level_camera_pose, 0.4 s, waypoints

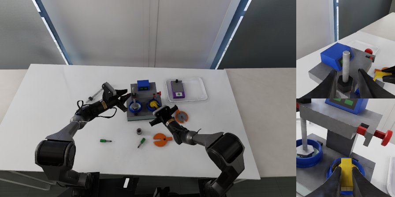R 58 824 479, -44 32 84, 83 -20 52, 14. L -95 720 501, 75 20 63, 64 0 -77, 29. Camera 960, 1 84 55, 100 -1 0
R514706370456532584583480552014 L476680375575520563564500423029

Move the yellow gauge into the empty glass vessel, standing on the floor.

R515706370456532584584481551000 L476680375575520563564500423030
